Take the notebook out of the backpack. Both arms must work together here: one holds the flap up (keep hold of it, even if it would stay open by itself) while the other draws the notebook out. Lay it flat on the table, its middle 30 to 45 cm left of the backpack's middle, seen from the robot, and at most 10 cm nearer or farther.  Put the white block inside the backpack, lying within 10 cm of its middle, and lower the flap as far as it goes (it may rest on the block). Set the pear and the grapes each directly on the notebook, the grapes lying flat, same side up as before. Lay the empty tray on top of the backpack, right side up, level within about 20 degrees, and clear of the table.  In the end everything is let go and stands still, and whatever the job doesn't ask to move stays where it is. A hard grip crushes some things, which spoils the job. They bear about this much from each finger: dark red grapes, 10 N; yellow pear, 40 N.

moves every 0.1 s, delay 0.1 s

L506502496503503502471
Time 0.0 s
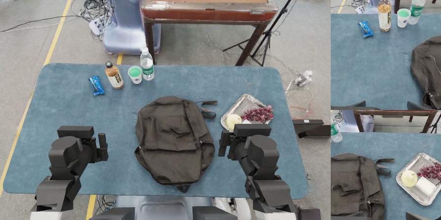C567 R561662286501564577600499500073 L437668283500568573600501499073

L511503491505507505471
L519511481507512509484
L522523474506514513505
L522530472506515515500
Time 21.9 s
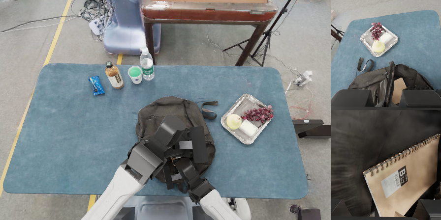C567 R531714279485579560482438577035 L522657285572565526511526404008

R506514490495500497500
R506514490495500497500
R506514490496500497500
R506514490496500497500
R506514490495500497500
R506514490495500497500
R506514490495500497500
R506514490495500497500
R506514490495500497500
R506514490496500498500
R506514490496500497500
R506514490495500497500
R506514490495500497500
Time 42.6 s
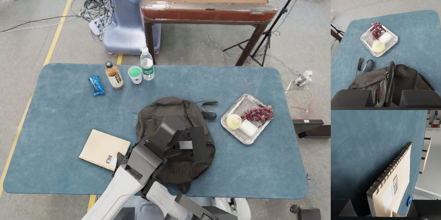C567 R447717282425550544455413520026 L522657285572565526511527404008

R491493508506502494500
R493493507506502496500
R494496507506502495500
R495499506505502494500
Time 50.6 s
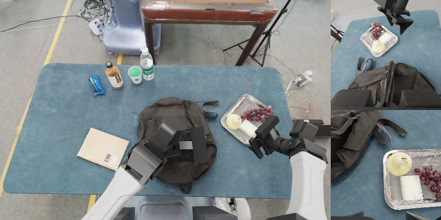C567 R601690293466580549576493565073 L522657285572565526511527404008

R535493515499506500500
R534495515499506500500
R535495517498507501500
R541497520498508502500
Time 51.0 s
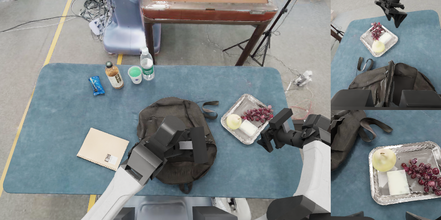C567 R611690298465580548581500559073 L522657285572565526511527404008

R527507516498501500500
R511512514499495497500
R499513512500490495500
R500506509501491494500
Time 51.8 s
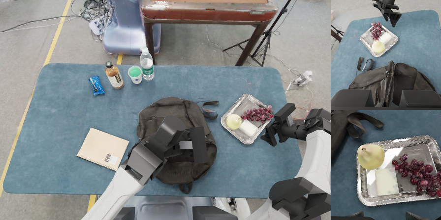C567 R616697303461581544579505561073 L522657285572565526511527404008

R498505509501492495500
R499505510501492494500
R498504510502492494500
R499502509502493494500
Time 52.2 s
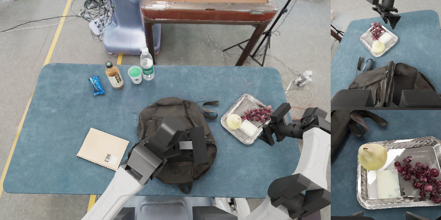C567 R615700304458581541575505566073 L522657285572565526511527404008

R500500507501494495500
R502499506501496495500
R502499505501496495500
R502498505501497495500
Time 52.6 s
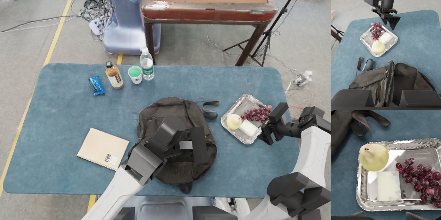C567 R614700304458581540574505567073 L522657285572565526511527404008

R502498505502497495500
R502498505501497495500
R501498505501497495500
R501498505501497495500
R502498505501497495500
R502498505501497495500
R502498505501497495500
R502498505501497495500
R502498505501497495500
R502498504501497495500
R502499503501498496500
R503500501500499497500
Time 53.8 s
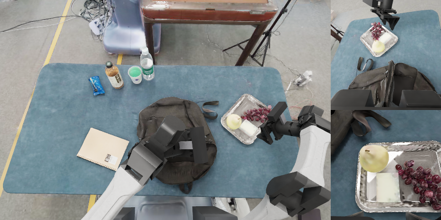C567 R614700306458582540572503569073 L522657285572565526511527404008

R503500500
R503500500
R502499500
R502499501
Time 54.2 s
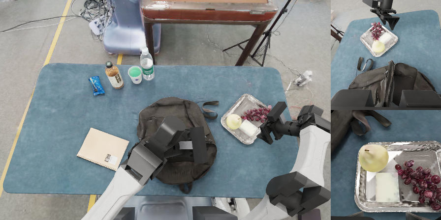C567 R614700306459582540572502569073 L522657285572565526511527404008

R502499501
R502499500
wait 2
R499505502
R496510505
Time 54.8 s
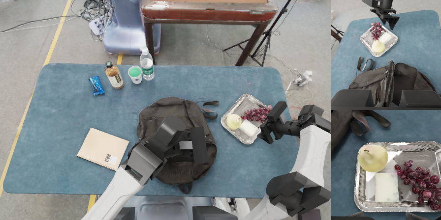C567 R614700306459582540572502569073 L522657285572565526511527404008

R491518509500499499500
R485527507498499501500
R483529503495500503500
R485527501495501503500
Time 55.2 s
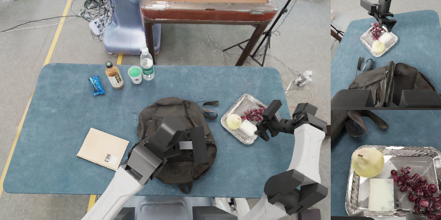C567 R612704311460582542570497572073 L522657285572565526511527404008

R488525501496501502500
R489525499495502502500
R491520496495502502500
R492520496495502503500
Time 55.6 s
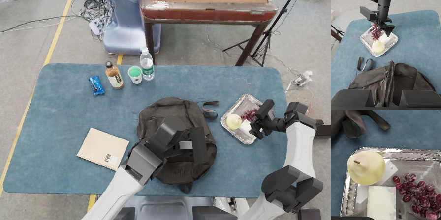C567 R609709314460582542569497572073 L522657285572565526511527404008

R493519496496502502500
R493520497496502502500
R492517495495502503500
R492516495495502502500
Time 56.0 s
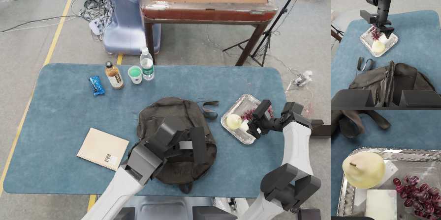C567 R608711315460582542569497572073 L522657285572565526511527404008

R494516496496502502500
R494517496496502502500
R493518495496502502500
R493517494496502502500
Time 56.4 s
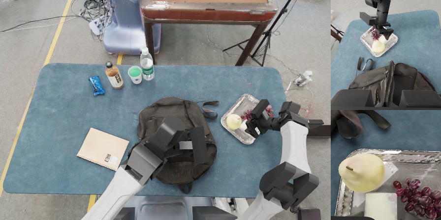C567 R607713316460582542569497572073 L522657285572565526511527404008

R494514493495501502500
R495511492496501502500
R496510493496501502500
R497508493496502502500
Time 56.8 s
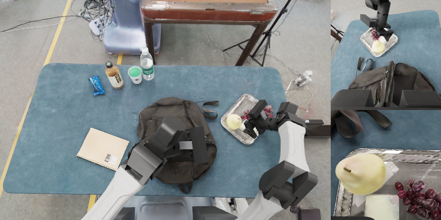C567 R606715316460582541569498572073 L522657285572565526511527404008

R497508493497502502500
R497508493497501502500
R497508493496501502500
R497508493497501502500
R497508494497501501500
R497507494497501501500
R497507494497501501500
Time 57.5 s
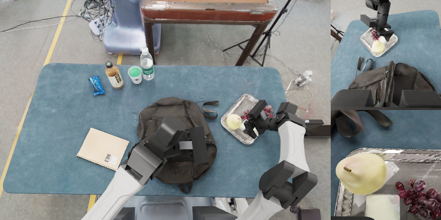C567 R606715316460582541570498572073 L522657285572565526511527404008

R498507494497501501500
R498507494497501501500
R497507494497501501500
R498507494497501501500
R497507494497501501500
R497507494497501501500
R497507494497501501500
R497507494497501501500
R497507494497501501500
R497507494497501501500
R498505496
R500502498
hold
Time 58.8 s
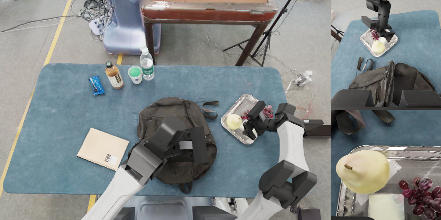C567 R605717314459583539570501571073 L522657285572565526511527404008

hold
R500500500500500501492
R500500501500500501492
R500500501501500500483
R500500501501500500483
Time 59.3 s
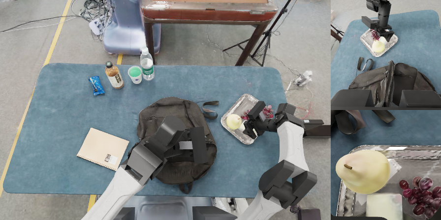C567 R605717314460583539570501571057 L522657285572565526511527404008

R500499500500500501483
R500500500500500500483
R501499500501500500492
R500499500501500500492
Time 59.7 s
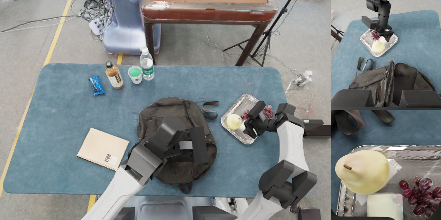C567 R605717314459583539570501571055 L522657285572565526511527404008

R500499500500500500492
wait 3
R502493499
R503487498
R506477497
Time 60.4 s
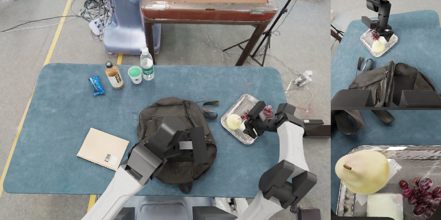C567 R605717313459583538570503571055 L522657285572565526511527404008

R510468499
R512456502505502497490
R513449500507504497490
R511443488506507497490
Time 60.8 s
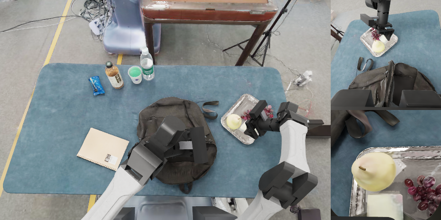C567 R604712311457584534570508571055 L522657285572565526511527404008

R510433479508510495490
R502436472510511494490
R493449466509511495490
R486466463506511497490
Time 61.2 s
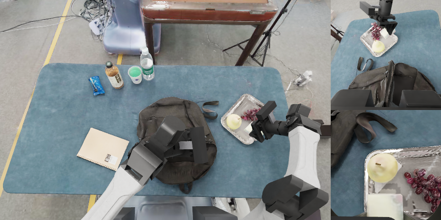C567 R603697303464583543576500565055 L522657285572565526511527404008

R490479472503508499490
R486483475504508499490
R480484476506508498490
R471482470505509499490
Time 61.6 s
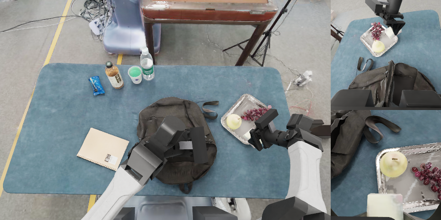C567 R599696295467582547581499559055 L522657285572565526511527404008

R479480479505507499490
R476482483506506499490
R472488482506506498490
R464490476505507499490
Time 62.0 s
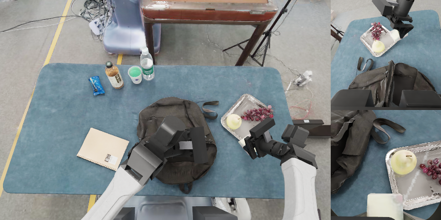C567 R590694286471580552585495553055 L522657285572565526511527404008

R474488483505506499490
R475489485505507500490
R473492484506507500490
R464495479505507501490
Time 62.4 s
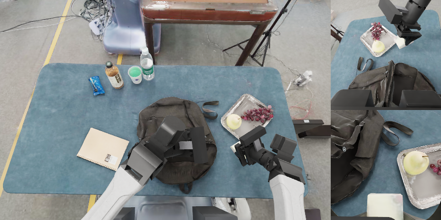C567 R581693282474578556587493550055 L522657285572565526511527404008

R474492484505506501490
R475493486505507502490
R471495487506507502490
R463497483506506503490
